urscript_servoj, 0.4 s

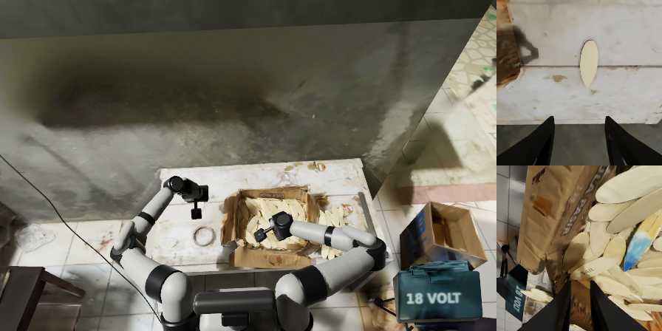R joints -65 60 -84 -126 -19 42 -74, 331 -179 138, -8 -17 -98, 94 32 -13, 16. L joints -51 43 -47 -88 -64 -52 -55, 526 178 155, 30 2 -95, -2 100 1, 43. Camera -128 -41 1332, 57 -1 -82, -4 -100 -2
servoj([-1.1377, 1.0493, -1.4676, -2.1958, -0.3374, 0.7321, -1.2882]) # right
rq_move(210) # right
servoj([-0.8971, 0.7436, -0.8264, -1.5280, -1.1194, -0.9159, -0.9549]) # left
rq_move(133) # left

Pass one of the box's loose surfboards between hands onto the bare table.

servoj([-1.1734, 0.9460, -1.4782, -2.0505, -0.4451, 0.5303, -1.4012]) # right
rq_move(207) # right
rq_move(131) # left
